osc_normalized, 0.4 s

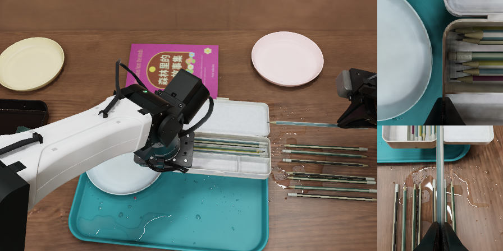R 363 -273 148, 3 57 -82, 100 -7 -2, 5. L 312 61 92, 23 1 -97, -6 -100 -2, 2. Camera 1 -14 729, 52 5 -85, 4 -100 -4

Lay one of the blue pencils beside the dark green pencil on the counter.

[0.149, -0.195, -0.125, 0.008, -0.003, 0.003, 0.96, 0.000, 0.000, 0.000, 0.000, 0.000, 0.000, 1.00]
